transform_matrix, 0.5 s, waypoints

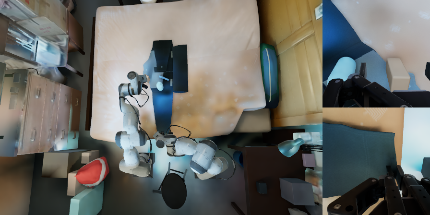R 233 95 34, 14 0 -99, -99 -1 -14, 10. L 719 289 214, 6 -1 -100, 49 87 2, 88. Camera 264 -26 1721, 16 8 -98, 0 -100 -8
right matrix: 0.007 -0.991 0.137 0.233 -1.000 -0.008 -0.004 0.095 0.005 -0.137 -0.991 0.034; gripper: 0.010
left matrix: -0.869 0.491 0.061 0.719 0.491 0.871 -0.014 0.289 -0.060 0.018 -0.998 0.214; gripper: 0.088

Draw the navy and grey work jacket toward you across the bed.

right matrix: 0.017 -0.990 0.137 0.189 -1.000 -0.017 -0.002 0.089 0.004 -0.137 -0.991 0.035; gripper: 0.000
left matrix: -0.853 0.522 0.014 0.756 0.522 0.853 -0.009 0.282 -0.017 -0.001 -1.000 0.187
